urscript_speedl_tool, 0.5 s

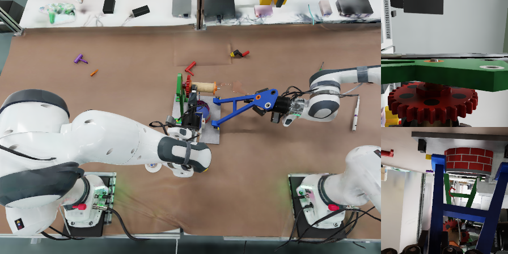R 239 774 399, -97 7 25, -24 9 -97, 16. L 0 689 404, 12 -17 98, -2 -99 -17, 36. Camera 930, -3 94 33, 100 3 0

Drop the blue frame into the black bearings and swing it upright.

speedl(in_tool([-0.001, -0.001, 0.000, 0.00, 0.00, 0.00]), a=5) # right
rq_move(254) # right
speedl(in_tool([0.000, 0.000, 0.000, 0.00, 0.00, 0.00]), a=5) # left
rq_move(255) # left
